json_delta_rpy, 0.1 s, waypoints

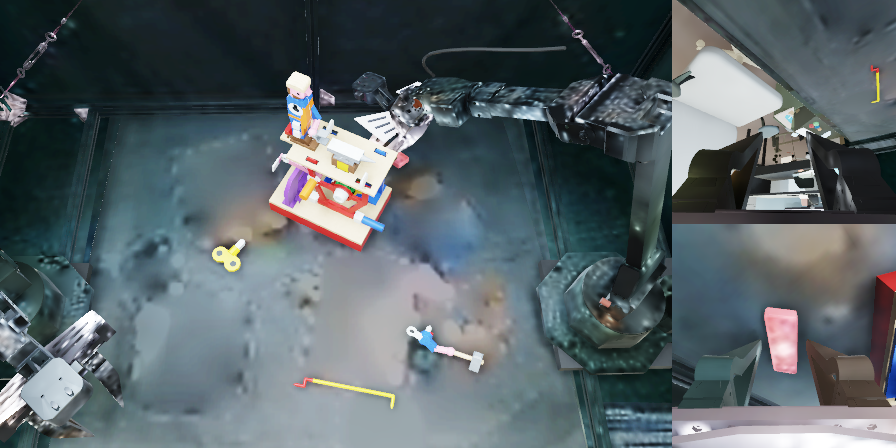R 321 -137 19, 18 20 -96, -72 69 1, 43. L -193 243 240, -42 -47 -78, 77 -64 -2, 40. Camera -313 -21 961, 45 -1 -89, -1 -100 1

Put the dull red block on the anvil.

{"right": {"position": {"x": -0.9, "y": -0.9, "z": -5.6}, "rotation": {"roll": -0.5, "pitch": 0.3, "yaw": 0.1}, "grip": 0.78}, "left": {"position": {"x": 0.1, "y": -0.4, "z": 0.2}, "rotation": {"roll": 0.3, "pitch": -0.1, "yaw": 0.2}, "grip": 0.71}}
